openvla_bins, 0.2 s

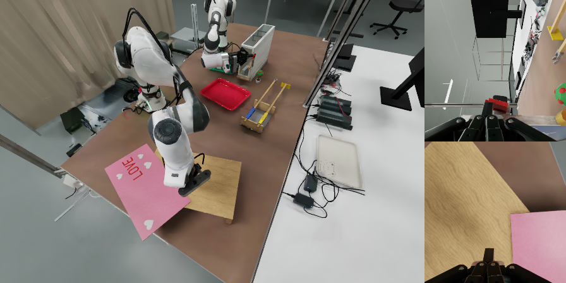R -96 169 705, 4 56 83, -79 52 -32, 0. L 277 -611 1198, 97 -20 13, 2 59 81, 0. Camera 864, -2 -59 -81

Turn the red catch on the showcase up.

128 128 128 128 128 128 1 128 128 128 128 128 128 0
